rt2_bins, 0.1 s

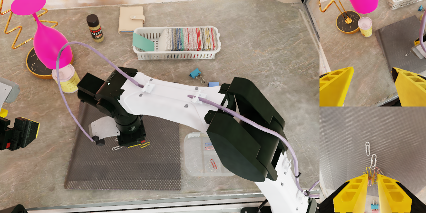R 229 57 46, 0 0 -100, 98 20 0, 18. L 235 304 166, 52 -25 -82, -42 -91 1, 79. Camera -21 -11 703, 45 -1 -89, -5 -100 -1

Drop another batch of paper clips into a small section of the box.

0 131 120 132 129 128 128 217 128 128 128 128 128 128 36
